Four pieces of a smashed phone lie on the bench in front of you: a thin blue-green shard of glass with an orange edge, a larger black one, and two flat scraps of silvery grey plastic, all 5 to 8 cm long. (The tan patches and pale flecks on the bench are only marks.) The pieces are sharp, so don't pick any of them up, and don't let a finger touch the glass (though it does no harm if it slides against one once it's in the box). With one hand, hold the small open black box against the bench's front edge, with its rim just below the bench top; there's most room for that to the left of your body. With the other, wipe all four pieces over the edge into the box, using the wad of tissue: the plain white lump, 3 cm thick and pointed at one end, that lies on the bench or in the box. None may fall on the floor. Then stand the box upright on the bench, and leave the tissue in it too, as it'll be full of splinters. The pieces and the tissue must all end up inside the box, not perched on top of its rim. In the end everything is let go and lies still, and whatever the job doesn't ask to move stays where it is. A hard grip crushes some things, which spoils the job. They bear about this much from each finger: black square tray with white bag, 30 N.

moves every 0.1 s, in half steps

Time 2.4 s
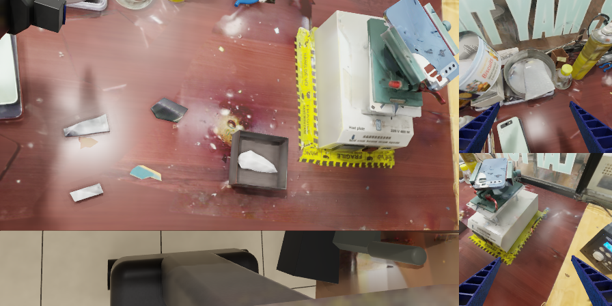C572 R678618280460559570587501550104e669538188 L466617325517556581598500479103e460605212

R496504500e500502498
R480518502504498498500e498506494
R458536503508498497500e497514490
R436552503510498499500e495520486
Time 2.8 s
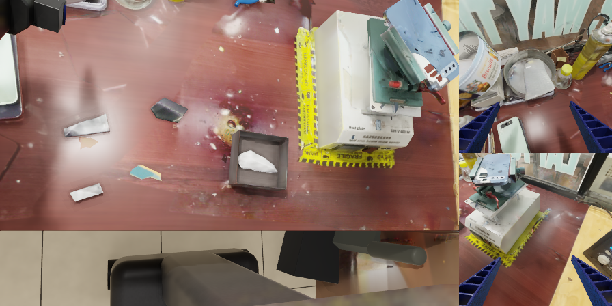C572 R672623281460557572586496551104e668540187 L466617325517556581598500479103e460605212

R416562498510498499500e493526483
R395570494508500497500e490530479
R377570487e488534479
R362566478502500500500e488536479
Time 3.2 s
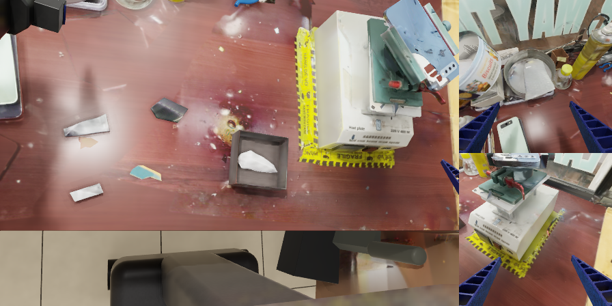C572 R652638279463555575586490550104e667546183 L466617325517556581598500479103e460605212

R351558471498498500500e486538479
R341550460492496505500e487538481
R338532458492492505500e487536485
R344520452488490505500e487532487
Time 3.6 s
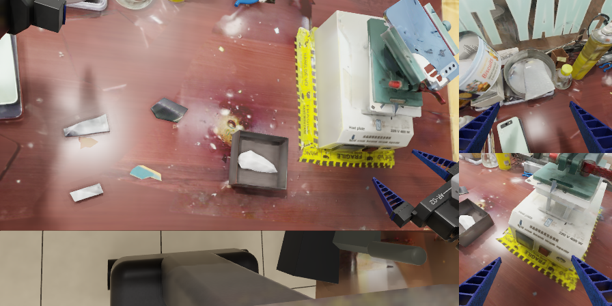C572 R621648270460559570584493554104e664554179 L466617325517556581598500479103e460605212

R358506453488488505500e487528489
R380496457490488507500e487526489
R407490467492492507500e489520491
R444490480494494504500e494512494
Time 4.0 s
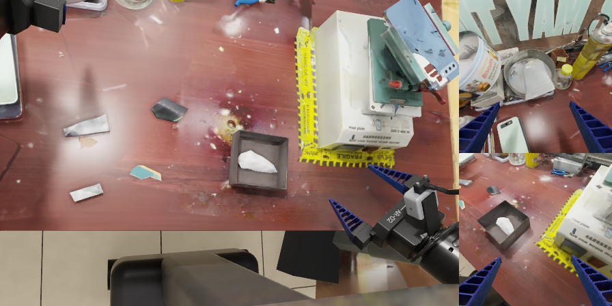C572 R599647262453562563580499560104e662558177 L466617325517556581598500479103e460605212

R475494494e498504498
R496498500
hold
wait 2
R498502502e498506498
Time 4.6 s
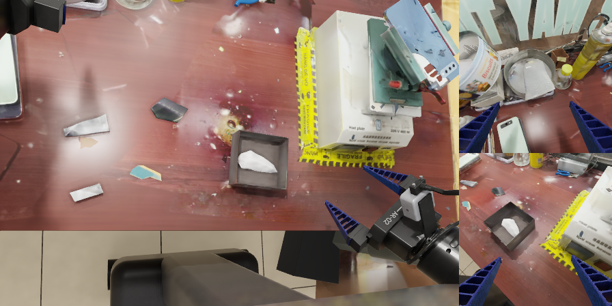C572 R597647262452562562579500561104e661559178 L466617325517556581598500479103e460605212

R497508510500498498500e500516506
R494518521500494494500e504530520
R488526527497490492500e506542532
R478530530497484492500e507550544
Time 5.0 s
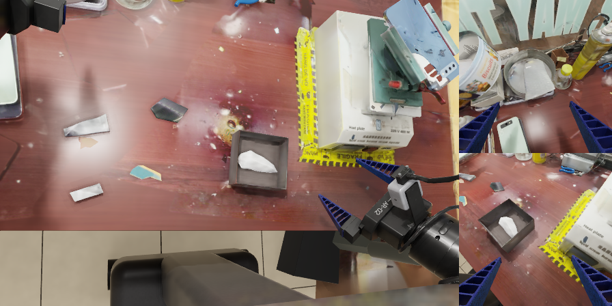C572 R595651266451565558576498565104e662565182 L466617325517556581598500479103e460605212

R468530532496478494500e508554556
R458528531494474494500e507556566
R448522528496468494500e506554574
R439516519496460494500e502548580
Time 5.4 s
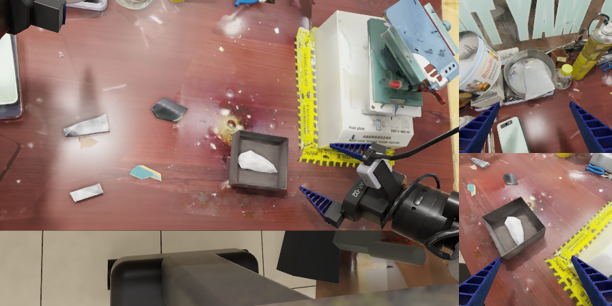C572 R586656271443570544560498580104e664576195 L466617325517556581598500479103e460605212

R437508513496456496500e500542584
R436498507496454498500e496536583
R440492501498456498500e494528579
R448486496500458500500e493518573
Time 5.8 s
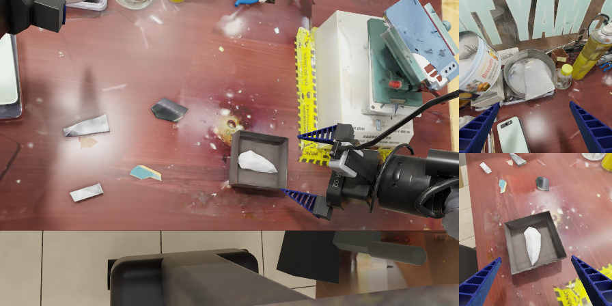C572 R573656271433571522530500595104e663583211 L466617325517556581598500479103e460605212

R457484491498464500500e495512561
R471488494500474500500e494508547
R484492497500484502500e496504526
R496498498500494500500e499502512
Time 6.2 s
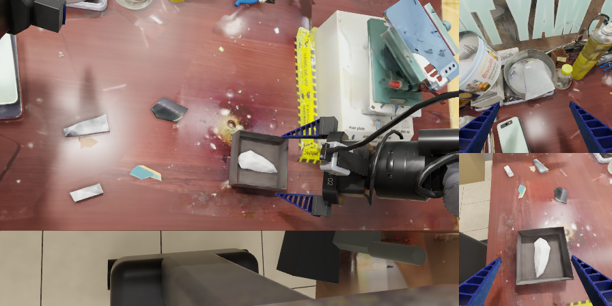C572 R568653270430571510514500599104e662584219 L466617325517556581598500479103e460605212

hold
hold
hold
hold
R494510502500498500493
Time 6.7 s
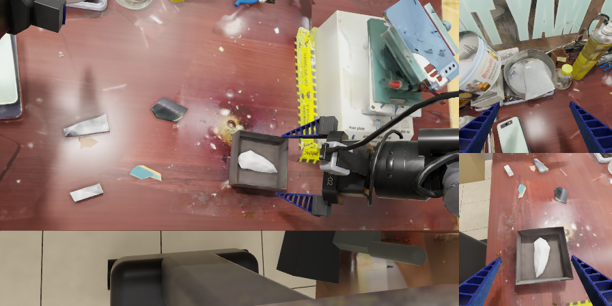C572 R568654270430571510514500599103e662584220 L466617325517556581598500479103e460605212

R491520509500498500493
R489526511500498500487
R491526511500498500487
R491526511498500500487
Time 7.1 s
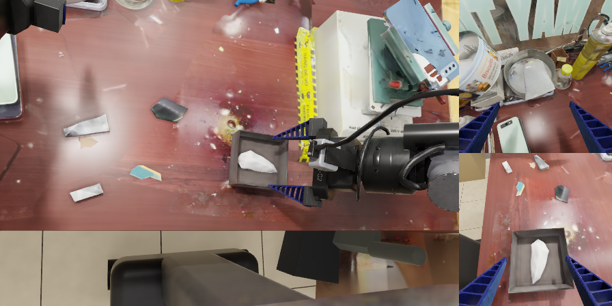C572 R566658272430571509512500599088e660587222 L466617325517556581598500479103e460605212

R491524511498500500487
R492526505500500500487
R496530502500500500487
R500532500500500500487e497502510
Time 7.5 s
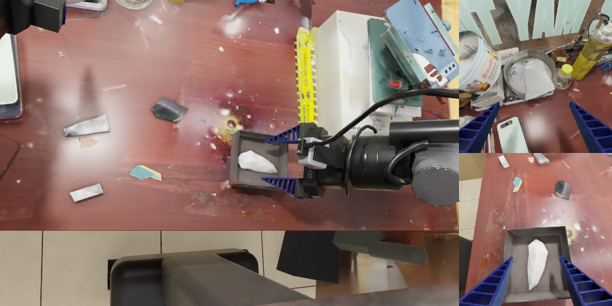C572 R564664273430571509512500599067e657590223 L466617325517556581598500479103e460605212

R500528500500500500487e499500512
R502528500500500498487
R500528502498502500487
R498530502500500500489
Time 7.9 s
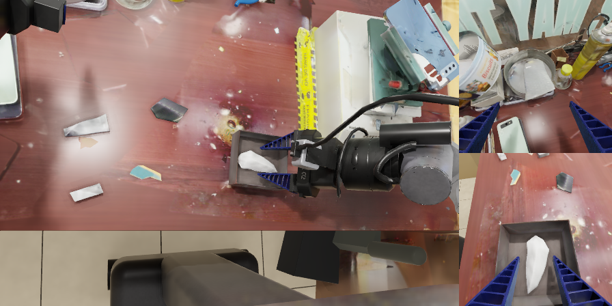C572 R564669273430571509512500599050e656591224 L466617325517556581598500479103e460605212

R500528502500500500494
R500516500e501496514
R502508498e505492514
R502504498498500498493
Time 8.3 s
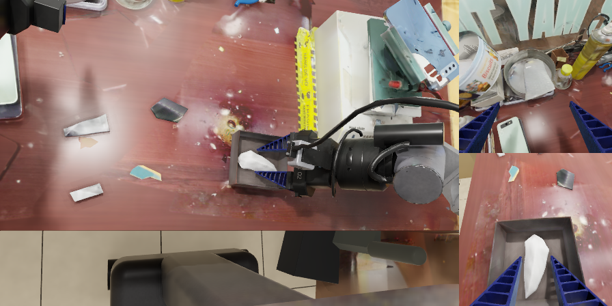C572 R564672274430571509512500599042e655591226 L466617325517556581598500479103e460605212

R502504498498500500493
R502502500500500500487
R502502500500500500487
R500502500500500500487
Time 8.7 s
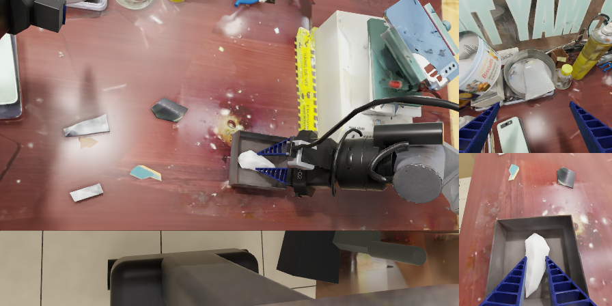C572 R564672274430571508512500599028e655591226 L466617325517556581598500479103e460605212

R500500500500500500487
R500500500500500500487
R500500500500500500493
R500500500500500500493
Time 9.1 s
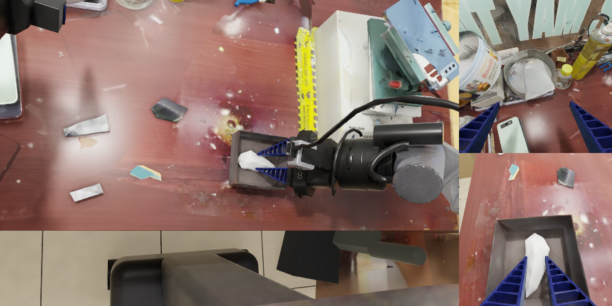C572 R564672274430571508512500599028e656590226 L466617325517556581598500479103e460605212

R500452500500500500493
R500406500
R502408500
R510432493
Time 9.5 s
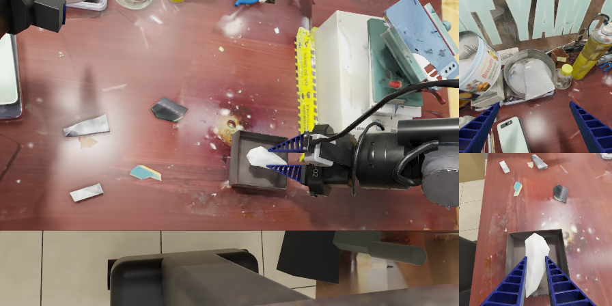C572 R565658273430571509512500599028e661585226 L466617325517556581598500479103e460605212

R521458488500502500490
R529470488500506500490
R529482488500506500490
R525490490500506500490
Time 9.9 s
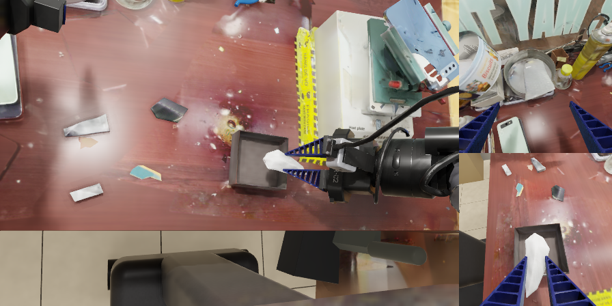C572 R571652271431571511516500599028e666578223 L466617325517556581598500479103e460605212

R525494490500506500490
R527494490500506500490
R527494492500506500490
R525494490500506500490
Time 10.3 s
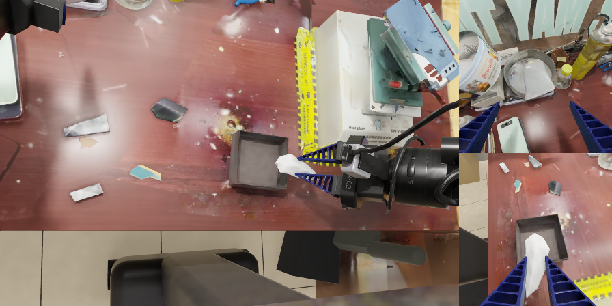C572 R576652269431571514520500598028e669572219 L466617325517556581598500479103e460605212

R516496493
R517496493500502502490
R523494492500504502490
R529498492500506498490
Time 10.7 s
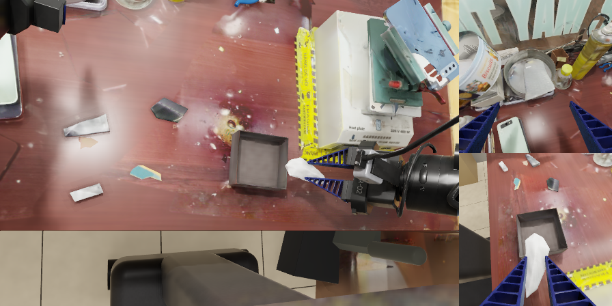C572 R581651267431571516523500597028e671567216 L466617325517556581598500479103e460605212

R525496490500506500490
R525494490500506500490
R525496490500506500490
R521494492
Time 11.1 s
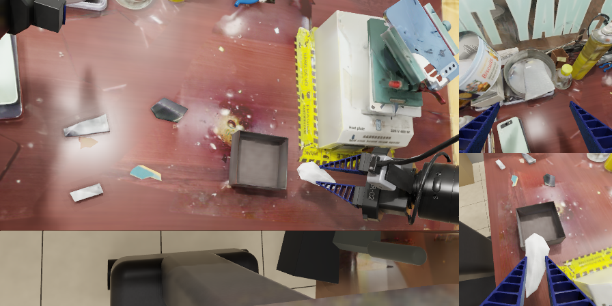C572 R586650265432571519527500596028e673561214 L466617325517556581598500479103e460605212

R516496493500502500490
R516498497500504500490
R516496495
R518498495500504500490e507468508
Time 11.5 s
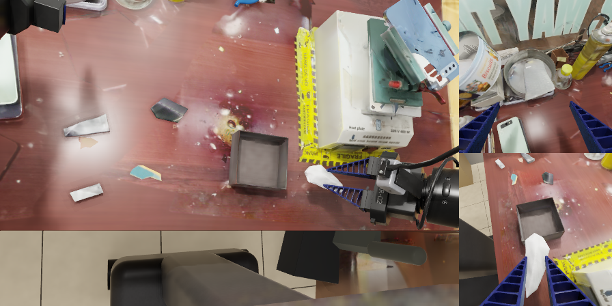C572 R589649264432571521529500596027e674556214 L466617325517556581598500479103e460605212

R516498495e505470510
R513498491500502498490
R512498495
R510498495500502500490
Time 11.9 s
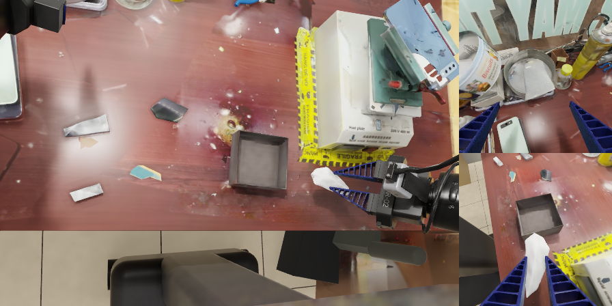C572 R592649263433571522531500595027e674552215 L466617325517556581598500479103e460605212

R510498497
R510498497
R510498499500502500490
R510500499
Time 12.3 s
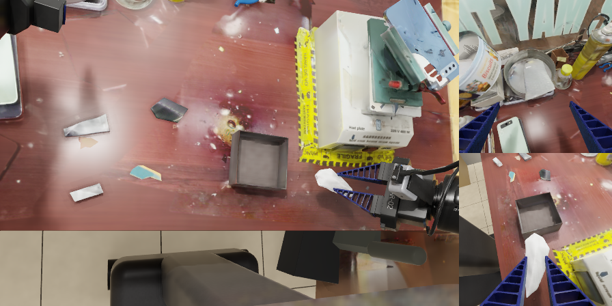C572 R594649262433571523532500595027e675549215 L466617325517556581598500479103e460605212

R508500499
R508500499500502500490
R508498499
R510500499500502500490
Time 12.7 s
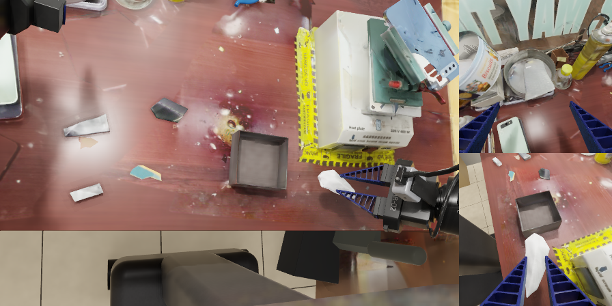C572 R595649262433571523533500594027e675548214 L466617325517556581598500479103e460605212

R510498499
R510500497500504498490
R508500499
R504498496e498504480
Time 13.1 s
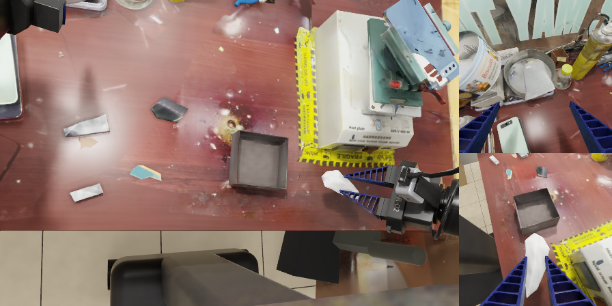C572 R597649262434571524535500594027e675547214 L466617325517556581598500479103e460605212

R504498498e498510474
hold
hold
hold
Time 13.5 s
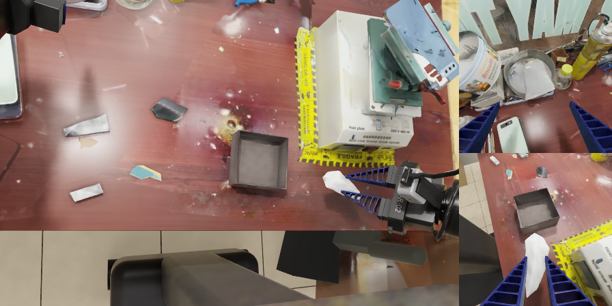C572 R597649261434571525535500594027e675548211 L466617325517556581598500479103e460605212

hold
L512504501500504500500e500500504
L545514507498514500500e503502512
L589528511494528500500e506502526
L631540510492542501500e509502539
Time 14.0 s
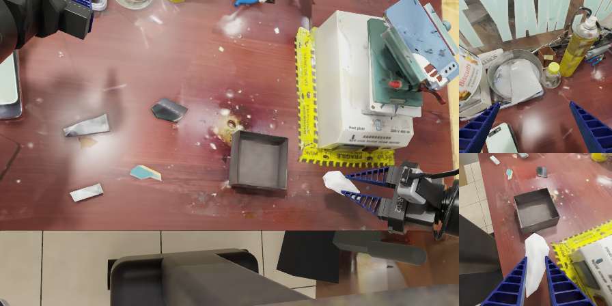C572 R597649261434571524535500594027e675548211 L478621326528558576594500465103e461605216

L663548502490554503500e513502545
L684554488490562505500e516502553
L694556469492568507500e518500555
L692560445493572509500e520498555
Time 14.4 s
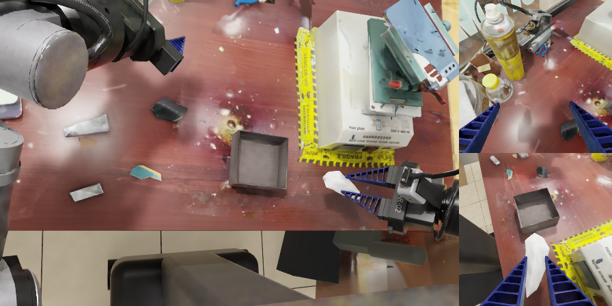C572 R597649261434571524535500594027e675548211 L516632322556564552568501427103e464605226

L681562426493572511500e520494557
L660564412493572513500e522492554
L633562404495568512500e522490552
L605560402495562512500e520490547
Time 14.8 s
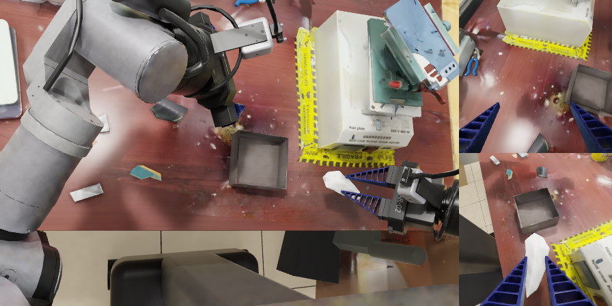C572 R597649261434571524535500594027e675548211 L548645303568571517523502403103e468604237

L577556408497556512500e517490541
L552548422497546512500e515490533
L532536441497532510500e512492525
L517520465498518506500e507496514
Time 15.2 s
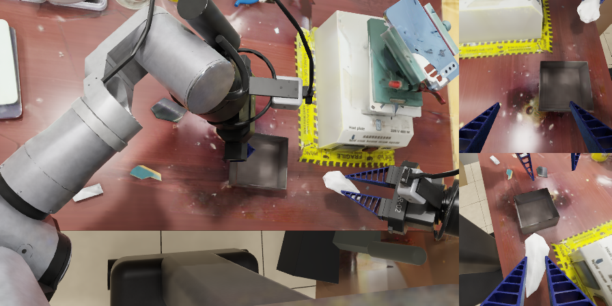C572 R597649261434571524535500594027e675548211 L557653289564576496494500400103e471602243

L507508485500508502500e502498506
hold
hold
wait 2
L510518499500500500493
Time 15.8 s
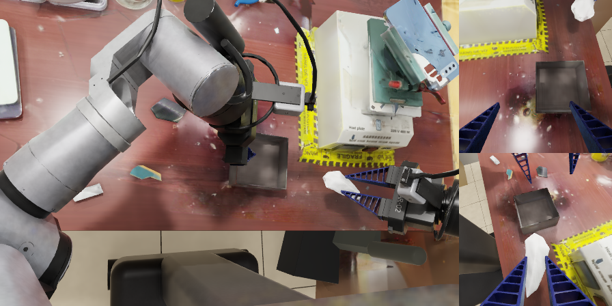C572 R597649261434571524535500594027e675548211 L558655288564577495492501400102e472602243

L520536496500500500493
L525542492498502500487
L525544490498502500487e513500507
L521556492500500500487e511500507
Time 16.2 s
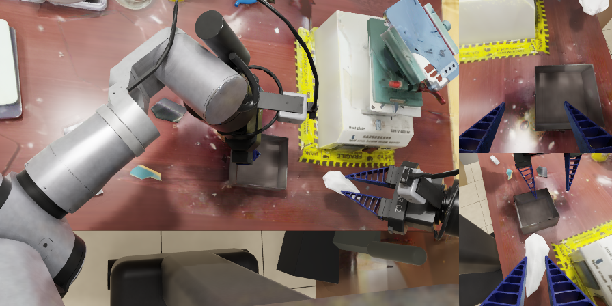C572 R597649261434571524535500594027e675548211 L564663287565576495491501400085e475603244

L516564495500500502487
L512550493498500502487
L506522496498500500487
L500506498500500500487e494496506
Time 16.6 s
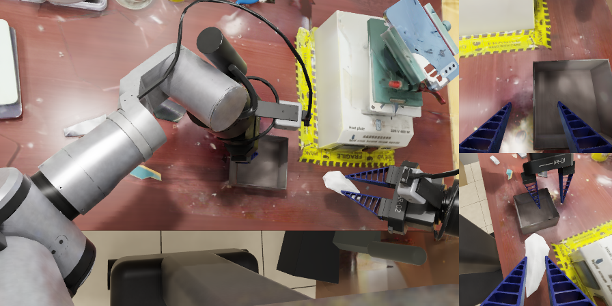C572 R597649261434571524535500594027e675548211 L565671286564577494491500400069e478604244

L500502498500500500487e494494506
L498500500500500500487
L500498500500500500487
L500500502500500500487
